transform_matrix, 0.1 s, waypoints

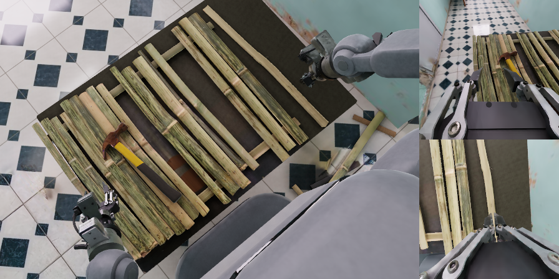R 318 -469 104, 26 1 -97, 2 -100 0, 7. L 416 220 182, 75 -11 -65, -15 -99 0, 50. Camera 140 43 1157, 19 -15 -97, -62 -78 0
right matrix: 0.965 0.021 0.260 0.318 0.020 -1.000 0.007 -0.469 0.261 -0.001 -0.965 0.104; gripper: 0.007
left matrix: 0.639 -0.147 0.755 0.416 -0.095 -0.989 -0.112 0.220 0.763 0.000 -0.646 0.182; gripper: 0.050

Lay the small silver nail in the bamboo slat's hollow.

right matrix: 0.964 0.019 0.265 0.318 0.019 -1.000 0.004 -0.470 0.265 0.001 -0.964 0.106
left matrix: 0.644 -0.145 0.751 0.416 -0.083 -0.989 -0.120 0.219 0.760 0.016 -0.649 0.182
